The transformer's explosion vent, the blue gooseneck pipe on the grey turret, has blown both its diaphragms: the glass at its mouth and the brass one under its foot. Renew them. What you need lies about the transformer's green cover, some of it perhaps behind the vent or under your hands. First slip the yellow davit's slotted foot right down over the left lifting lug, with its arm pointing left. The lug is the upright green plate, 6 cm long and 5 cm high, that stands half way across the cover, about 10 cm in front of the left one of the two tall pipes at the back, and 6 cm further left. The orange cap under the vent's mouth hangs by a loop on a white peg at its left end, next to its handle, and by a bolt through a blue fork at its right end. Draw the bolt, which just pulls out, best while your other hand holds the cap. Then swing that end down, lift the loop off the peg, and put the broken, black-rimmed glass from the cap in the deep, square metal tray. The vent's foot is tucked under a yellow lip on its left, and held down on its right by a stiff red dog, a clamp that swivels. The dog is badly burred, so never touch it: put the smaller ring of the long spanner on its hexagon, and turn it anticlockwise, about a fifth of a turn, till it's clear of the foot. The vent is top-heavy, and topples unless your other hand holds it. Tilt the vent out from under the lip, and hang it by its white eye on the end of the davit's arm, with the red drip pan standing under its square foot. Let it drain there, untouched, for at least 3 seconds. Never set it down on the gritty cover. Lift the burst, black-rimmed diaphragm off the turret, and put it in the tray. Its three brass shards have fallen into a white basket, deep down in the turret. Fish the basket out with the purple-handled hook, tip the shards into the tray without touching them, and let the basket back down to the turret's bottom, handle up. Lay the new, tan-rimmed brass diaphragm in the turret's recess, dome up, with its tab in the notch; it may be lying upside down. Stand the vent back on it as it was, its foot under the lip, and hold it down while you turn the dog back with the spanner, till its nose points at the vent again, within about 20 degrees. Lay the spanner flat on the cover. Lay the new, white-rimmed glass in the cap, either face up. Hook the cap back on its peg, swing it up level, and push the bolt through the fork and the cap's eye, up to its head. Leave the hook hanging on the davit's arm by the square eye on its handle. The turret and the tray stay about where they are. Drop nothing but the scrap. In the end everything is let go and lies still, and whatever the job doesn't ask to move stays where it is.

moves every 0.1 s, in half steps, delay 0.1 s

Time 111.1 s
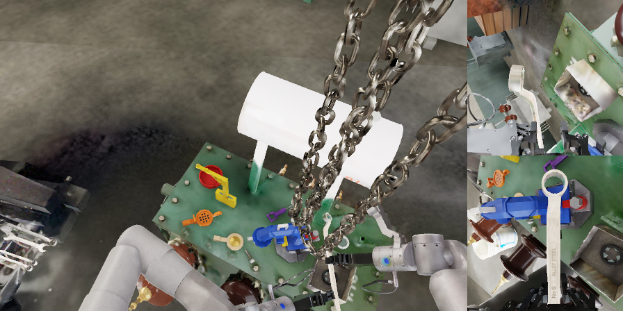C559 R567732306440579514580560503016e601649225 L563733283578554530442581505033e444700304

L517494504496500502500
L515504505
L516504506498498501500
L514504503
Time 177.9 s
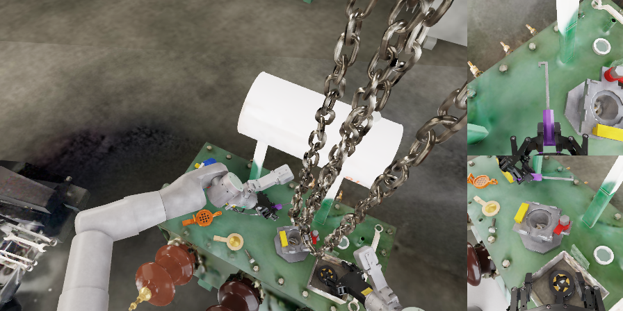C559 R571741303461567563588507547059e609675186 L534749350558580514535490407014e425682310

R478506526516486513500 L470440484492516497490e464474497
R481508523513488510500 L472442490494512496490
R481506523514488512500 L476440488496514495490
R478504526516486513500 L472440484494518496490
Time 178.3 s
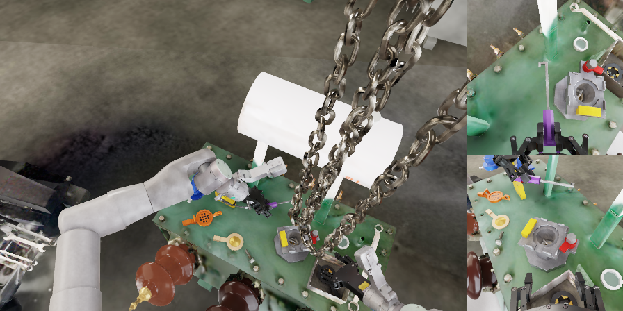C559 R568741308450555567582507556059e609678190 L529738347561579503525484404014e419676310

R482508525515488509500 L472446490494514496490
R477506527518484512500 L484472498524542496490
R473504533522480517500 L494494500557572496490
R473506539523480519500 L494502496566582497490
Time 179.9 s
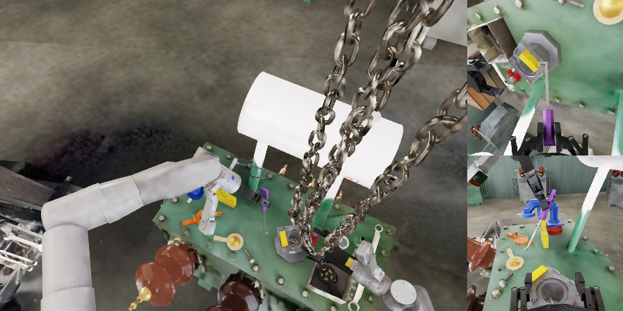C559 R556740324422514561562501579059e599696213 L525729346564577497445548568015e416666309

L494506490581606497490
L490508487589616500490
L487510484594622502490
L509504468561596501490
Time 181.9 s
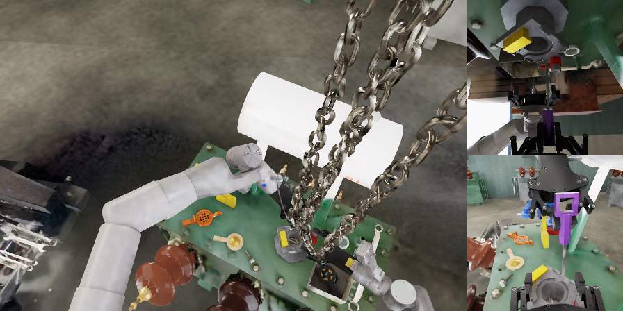C559 R556740324422514561562501579059e599696213 L553725331565564460553499585014e447669311

L502518499
L502516499500502500490
L502512499
L498508501
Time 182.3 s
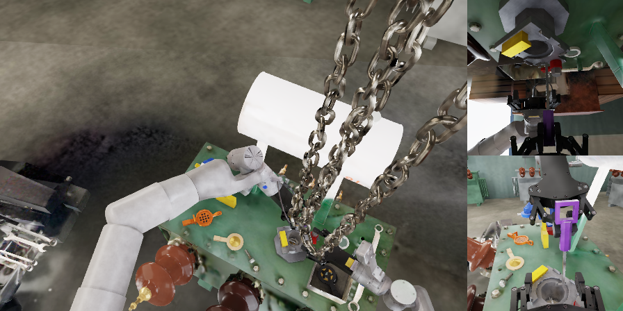C559 R556740324422514561562501579059e599696213 L554727330565564460554498584014e448670311

L497506499e502492499
L497506499
L498504501
hold
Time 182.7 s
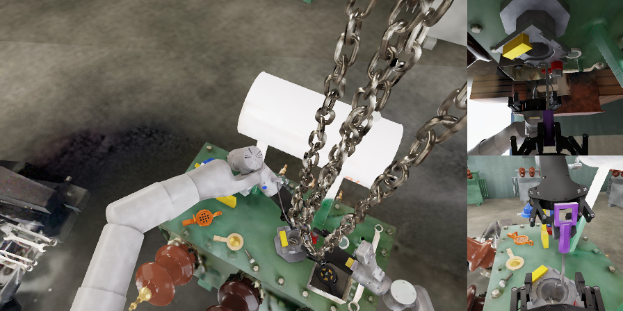C559 R556740324422514561562501579059e599696213 L554727330565564459554499584014e449670310

hold
L496522502
L493540503503502503490
L493558503
L497562503
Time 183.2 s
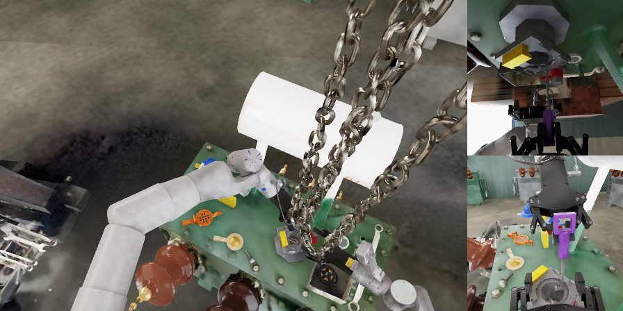C559 R556740324422514561562501579059e599696213 L553732331564565460555498584014e449671310

L498568501
L498568501
L495542493
L491518489
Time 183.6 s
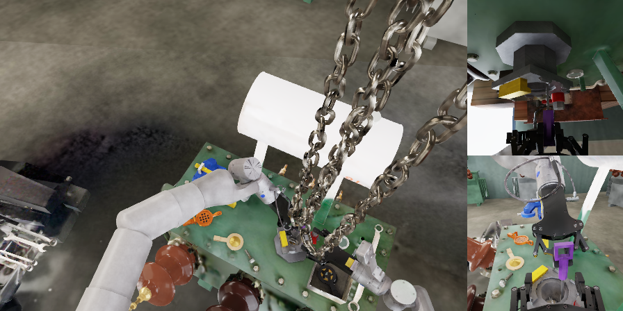C559 R556740324422514561562501579059e599696213 L553743331564565460555498584014e452677309

L488504486
L488502488
L493492494
L496484502
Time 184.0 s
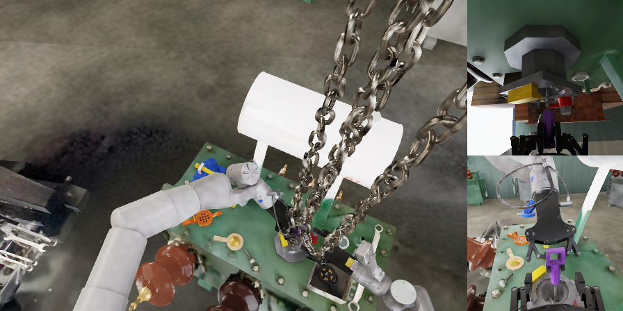C559 R556740324422514561562501579059e599696213 L551744328564565460555498584014e449676310

L500472504
L499464503
L501456502
L501452502
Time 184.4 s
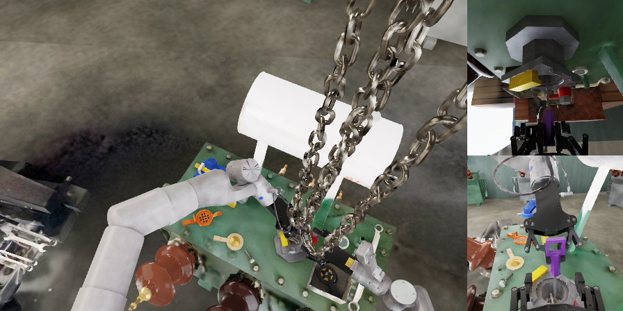C559 R556740324422514561562501579059e599696213 L551739328564566460555498584014e447673310

L500442500e493460503
L498434501e492456501
L495430504
L499424503
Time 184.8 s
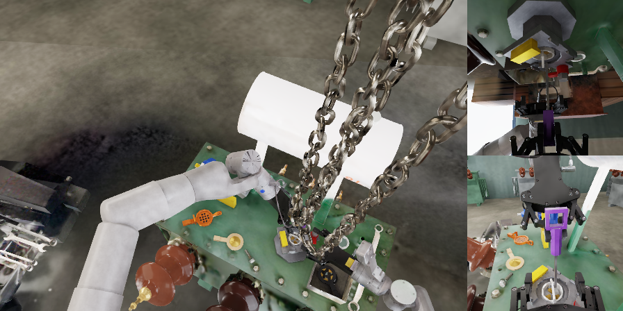C559 R556740324422514561562501579059e599696213 L551727328564566460555499584014e446666311

L501416502
L501410502
L501444502
L501478502
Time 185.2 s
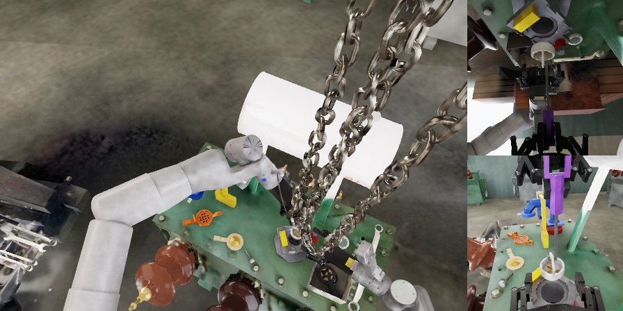C559 R556740324422514561562501579059e599696213 L551712328564566460555498584014e445659311

hold
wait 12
R488504512
R478508520
R472506522
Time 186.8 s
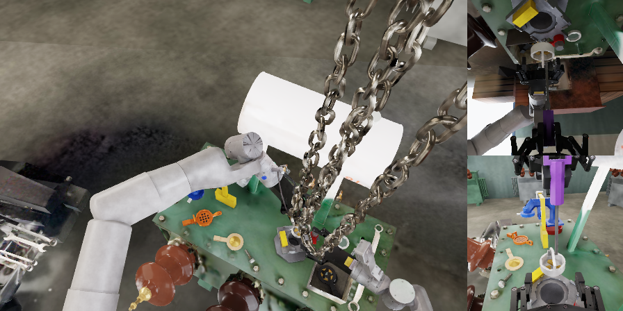C559 R555741325422514561562501579059e599696214 L551710329564566460555498584015e444658311

R483504516
R488502512
R489502511
R488502512
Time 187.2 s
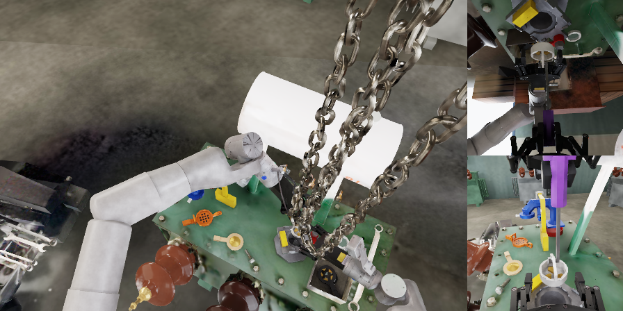C559 R551741328422514561562501579059e597697217 L551710329564566460555498584015e444658311

R488502512
R489502511
R489502509
R492500508
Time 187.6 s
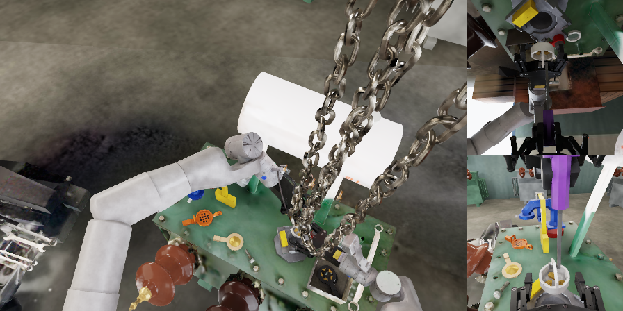C559 R549742330422514561562501579059e596698219 L551710329564566460555498584015e444658311

R495500504
hold
hold
hold
R501500502500500500460
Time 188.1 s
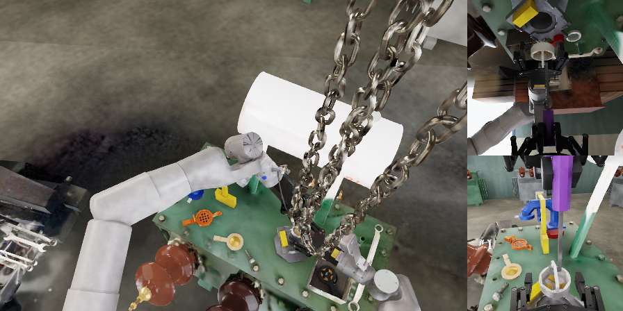C559 R548742331422514561562501579059e595698220 L551710329564566460555498584015e444658311

R501500502500500500460
R500498500500500500460
R499498498500498500461
R499498498500500500461
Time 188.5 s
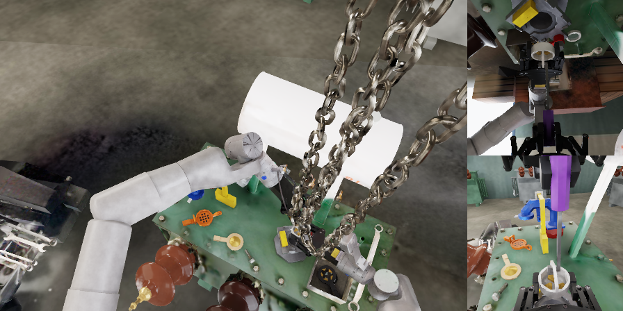C559 R548742331422514561562501579039e595698220 L551710329564566460555498584015e444658311

R500500500501500502461
hold
hold
hold
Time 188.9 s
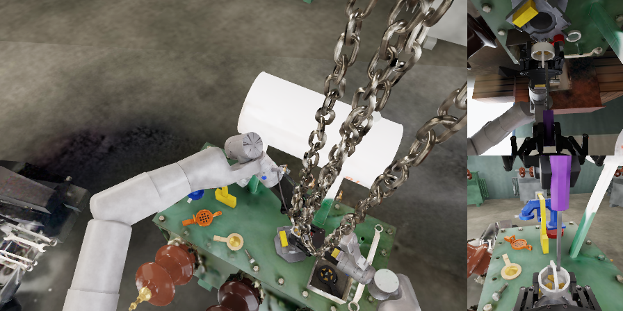C559 R548742331422514561561501579039e595698220 L551710329564566460555498584015e444658311

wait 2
R499490498
R498480496
R500482478499504498490
R500488459501506497490
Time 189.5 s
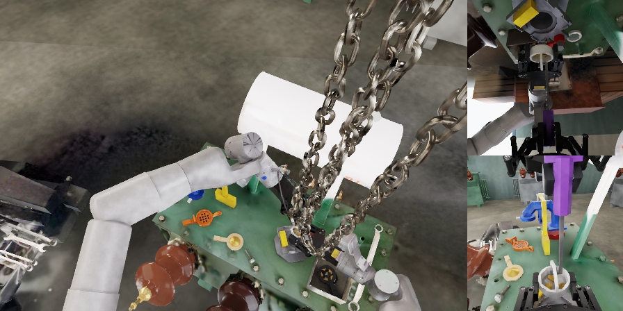C559 R548740330422514561562501579039e596697218 L551710328564566460555498584014e444658311

R526500448498512496490
R550508449495516498490
R562510451495518498490 L500502504
R564510452494520496490 L500502504
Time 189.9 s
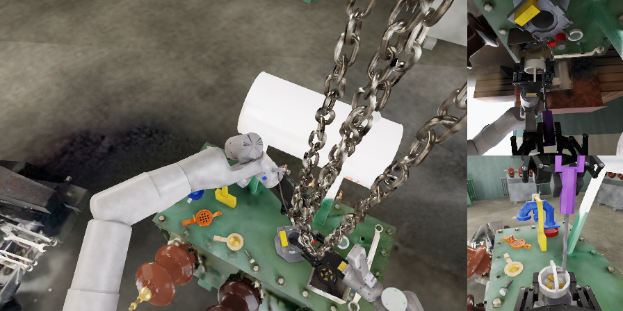C559 R554739322429515568569500572039e602694206 L551710328564565459555498584015e444658311

R563504454497520497490
R562502457497520497490
R564502456497520497490
R564500456497520497490
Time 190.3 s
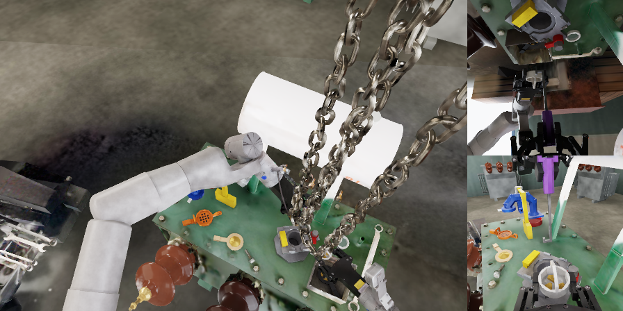C559 R566740313439518577579501562039e606689194 L551710329564566460554498584015e444658311

R564502456497520497490
R537500474520504464490
R511500489543486430490
R497498499548480424490
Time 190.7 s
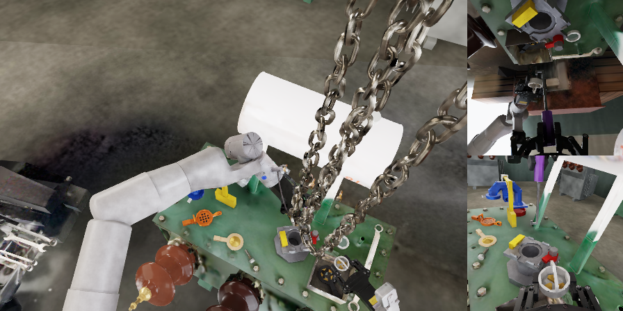C559 R576740307448521583580479556039e607684185 L551710329564566460554498584015e444658311

R503498501548482424490
R501496502550480423490
R501496502550480423490
R503494503550482423490e497510493
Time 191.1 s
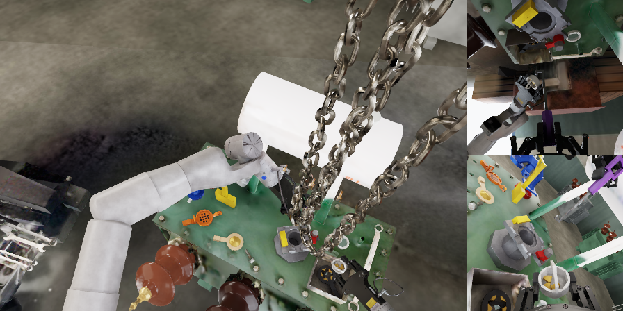C559 R575741306448521583541421546039e607684186 L551710329564566460555498584015e444658311

R503496501550482423490e496510491
R500498500548480424490
R498498501548480424490
R499492503551480425490
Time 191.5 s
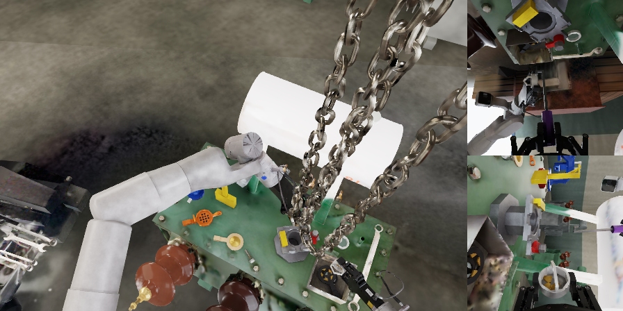C559 R576741306448522583481403514039e607685185 L551710329564566460555498584015e444658311

R499492503552480422490
R500494500550480423490
R497494499550480423490
R500494500550480423490
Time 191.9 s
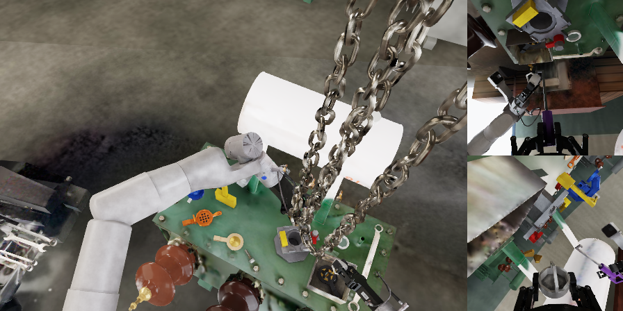C559 R576741307448521583430433474039e607685185 L551710329564566460555498584015e444658311

R497496499550480423490
R500496500529488455490
R498496501507496491490
hold
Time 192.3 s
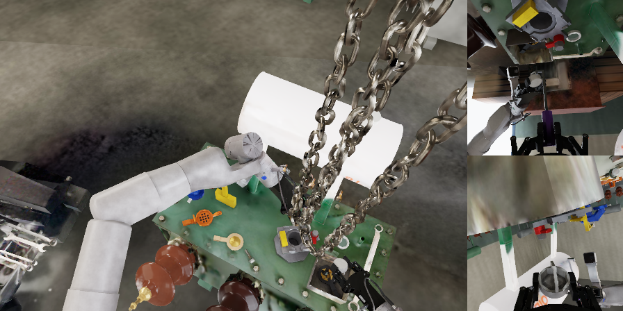C559 R576741307448521583415475453039e607685185 L551710329564566460555498584015e444658311

hold
R497498499480508534490
R499498498457518568490
R497500499450518577490
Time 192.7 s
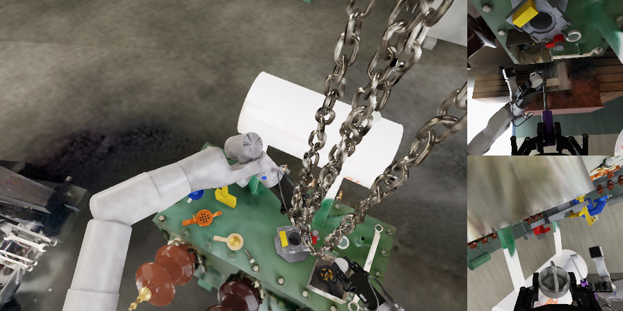C559 R576741307449521583419455461039e607685185 L551710329564566460555498584015e444658311

R497498499452518578490
R500500500452520578490
R499502498450520577490
R499502498452518576490
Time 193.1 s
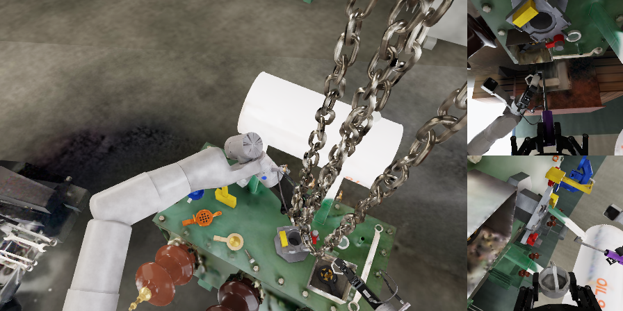C559 R576740307449521583459409497039e607685185 L551710329564566460555498584015e444658311

R499500498452518578490
R499502498450520579490
R497502499452518576490
R497502497452518576490
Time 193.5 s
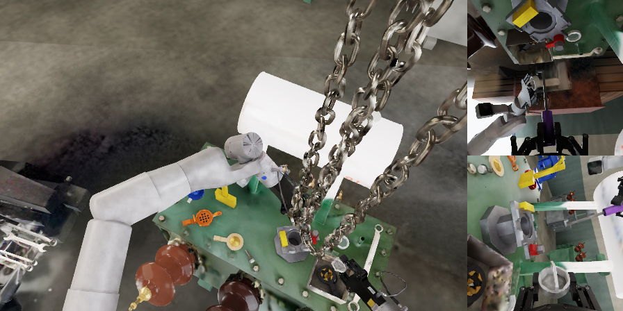C559 R576740307449521583519408535039e607686185 L551710329564566460555498584015e444658311

R497504497452518576490
R497500497452518578490
R497502499450518577490
R497502497450518577490
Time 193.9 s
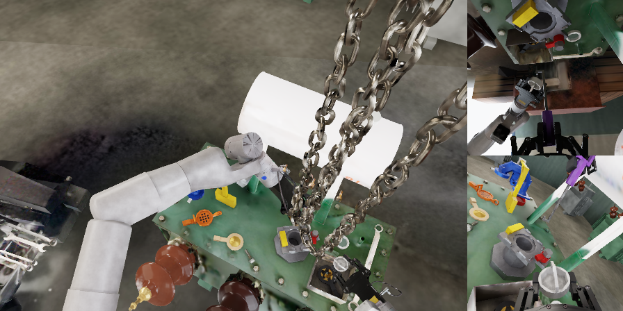C559 R576740307449521583570454555039e607686185 L551710329564566460555498584015e444658311

R497500497452518576490
R473500513473500544490
R448500530496484512490
R437494546505480502490e487540551
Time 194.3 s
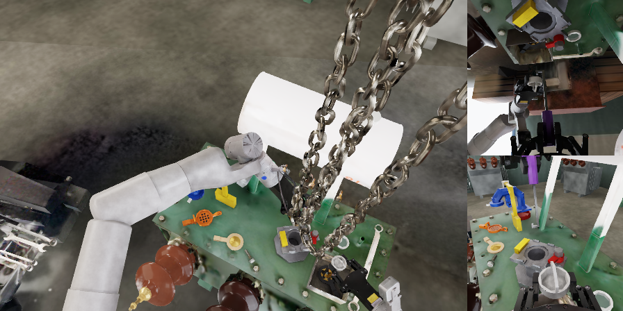C559 R573740308444521581582501557039e606687187 L551710329564566460555498584015e444658311

R457496533503488501490
R457496533503488503490
R447502535502482504490
R440496542503480503490
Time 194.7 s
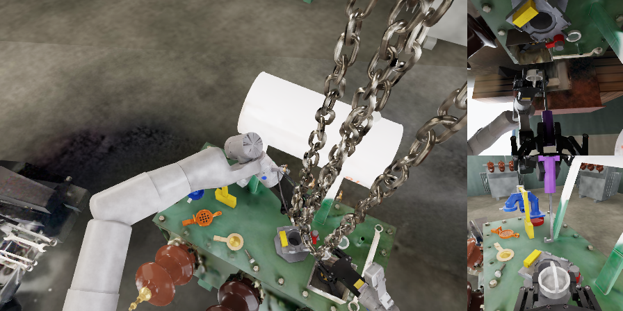C559 R563740315435518574576501565039e604693195 L551710329564566460555498584015e444658311

R457496531503486501490
R465498525503490501490
R469500524501490502490
R466500523501490502490
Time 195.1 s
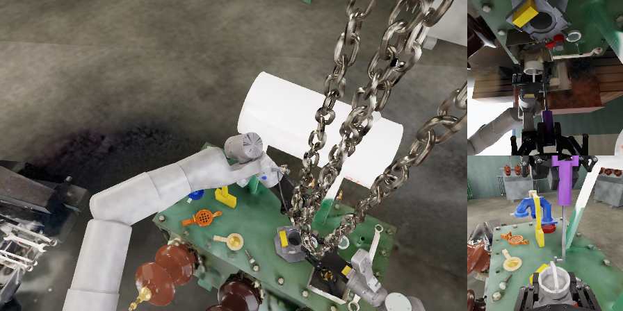C559 R554740321428516568569501573039e601696204 L551710329564566460555498584015e444658311

R473498518502492499490
R479500513502492499490
R483500511500494500490
R485498511501496502490
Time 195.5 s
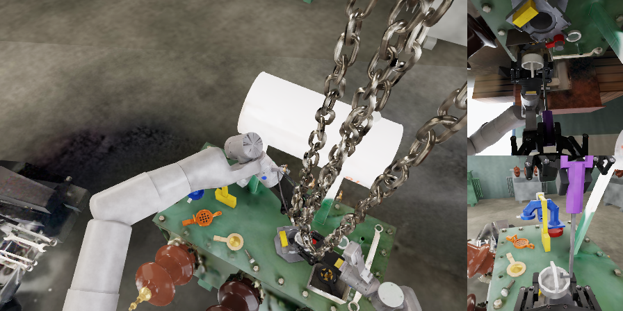C559 R549740325424515564565501576039e599698210 L551710329564566460555498584015e444658311

R486498508501496502490
R489500509500496500490
R487498510502494499490
R490500506
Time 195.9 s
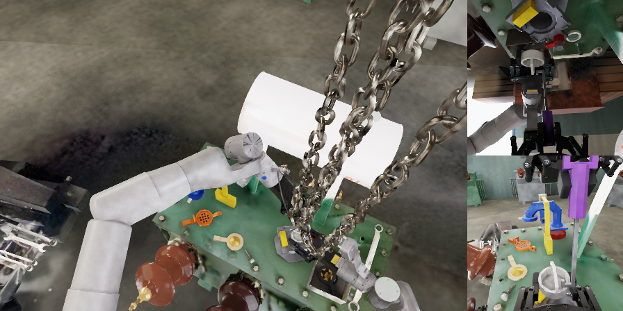C559 R547739326423514562562501578039e598699213 L551710329564566460555498584015e444658311

R494500502
hold
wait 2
R505500507
R511498515
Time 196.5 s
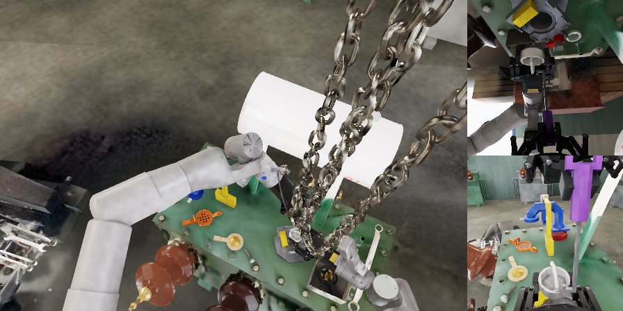C559 R546740327422514561561500579039e597699215 L551710329564566460555498584015e444658311

R508498514
R505496513
R508496514
R509496516
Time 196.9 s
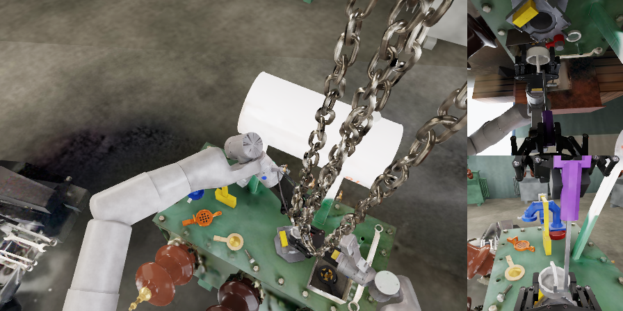C559 R547740329422515560561500579039e596699217 L551710329564566460555498584015e444658311

R506496510
R502502506
R502508504
R500512500
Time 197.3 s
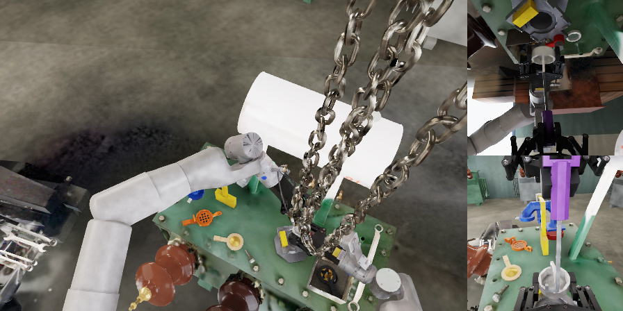C559 R548740331422514561561500579039e595700219 L551710329564566460555498584015e444658311

R499508498
R499506498
hold
hold
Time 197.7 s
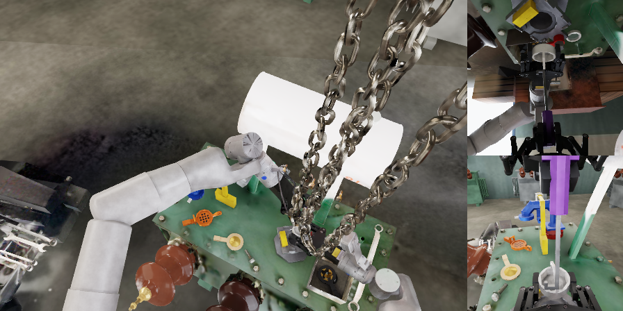C559 R548741331422514561561500579039e594700219 L551710329564566460555498584015e444658311

hold
R500502500498500501517
R500500500498500501517
R500500500500500500515
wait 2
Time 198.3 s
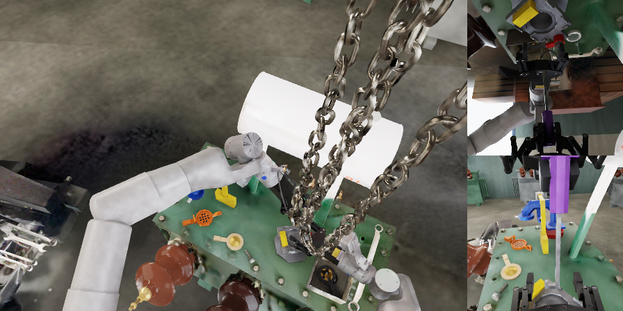C559 R548742331422514561561500579055e594700219 L551710329564566460555498584015e444658311

hold
hold
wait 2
R523496482
R546492464
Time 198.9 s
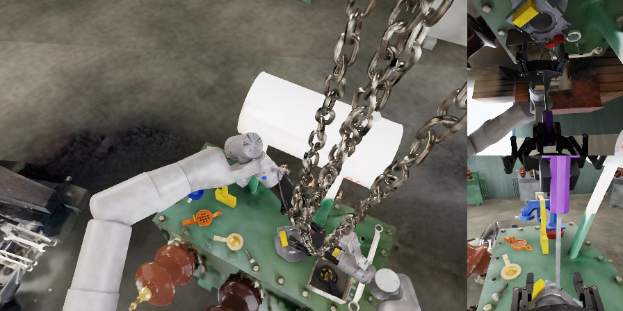C559 R549741330421514560561500579055e595700218 L551710329564566460555498584015e444658311

R564490456
R541494474
R516498491 L500526500
L500552500
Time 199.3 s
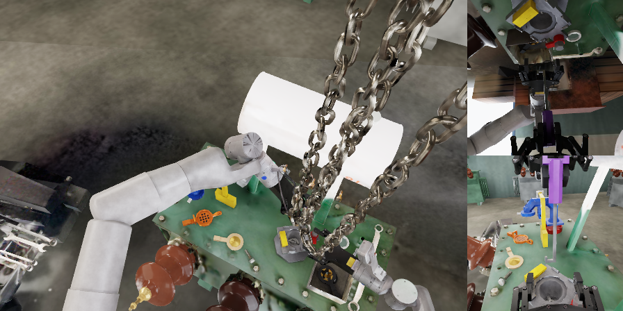C559 R557740324422515561561500579055e598698213 L551711329564565460555498584015e444659311

L498566501499498503490
L498564501
L499546503
L499532503
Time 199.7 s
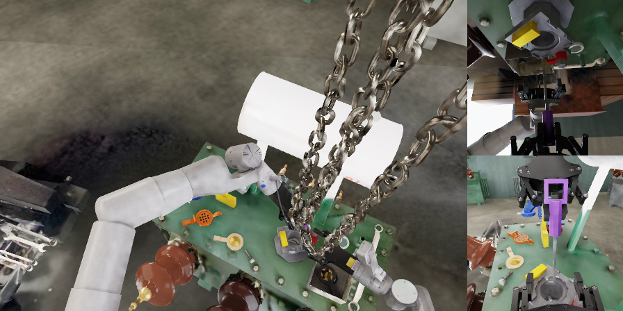C559 R557740324422514560561500579055e598698213 L551722328564566460554499584015e445664311

L502522504
L499524503
L499538503
L499552503
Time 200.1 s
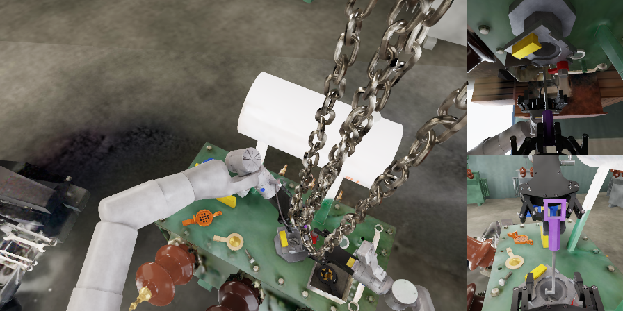C559 R557740324422514561561500579055e598698213 L551727328564566460554499584015e446666311

L499562503
L499562503e520524496
L496558502e517520495
L488572498501500508490
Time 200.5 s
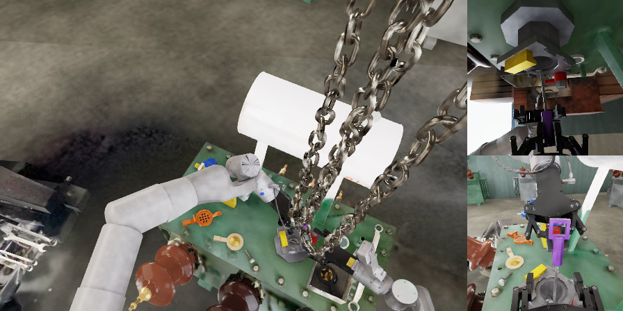C559 R557740324422514561561500579055e598698213 L553733329567563460554497584016e448670311

L482578494500500511490
L481584491498502512490
L485582491498502512490
L488580492499502513490
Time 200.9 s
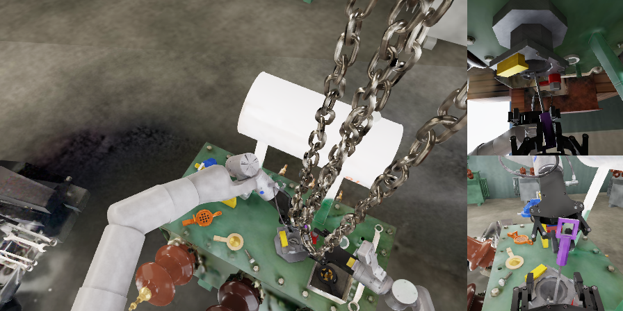C559 R557740324422514561561500579055e598698213 L554734332568562461553496585017e449671310

L491576489499504513490
L491572489498504512490
L487568484498504512490
L482560477498504512490
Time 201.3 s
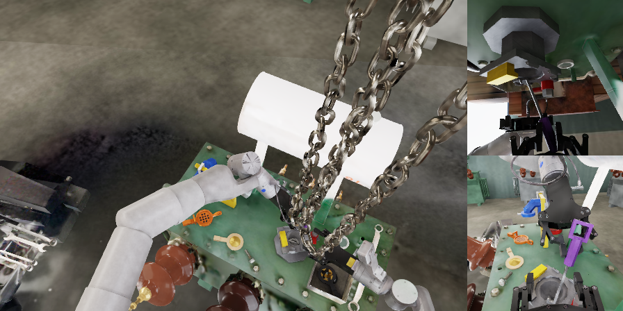C559 R557740324422514561561500579055e598698213 L554740333566564461553497585011e453674309

L498492494501500502495
L499462503
L500446506
L500500500
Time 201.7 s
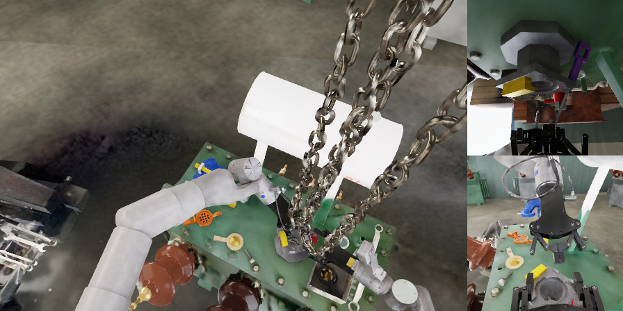C559 R557740324422514561561500579055e598698213 L553741330563566459554500584000e452674309

L500500500
hold
L500490504
L499496503
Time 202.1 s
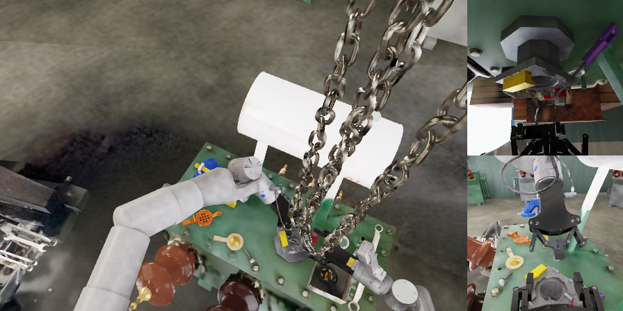C559 R557740324422514561561500579055e598698213 L553740330564566460554499584000e452673310

L499496503
L501496502
hold
R479492481504508500491 L503498512502492504534
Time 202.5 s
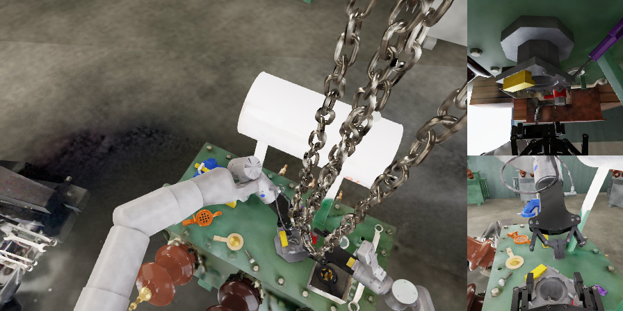C559 R557740324422514561561500579055e598698212 L553740330564566460554499584000e451672310

R459484463508516503491 L505498522503484507534
R448486448508516503493 L505498524505484507526
R450488447508516503500 L503498523507484506508
R445486445508516503500 L504500524507484506500
